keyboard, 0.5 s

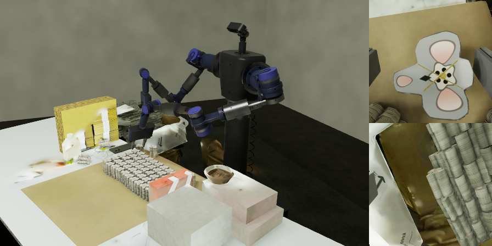R -276 773 2261, -1 100 1, -35 -2 94, 90. L -292 843 1887, -24 90 36, 84 1 55, 69. Camera 904, 0 34 94, 100 0 0

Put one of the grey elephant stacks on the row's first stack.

L> d5 f9 w2 x15
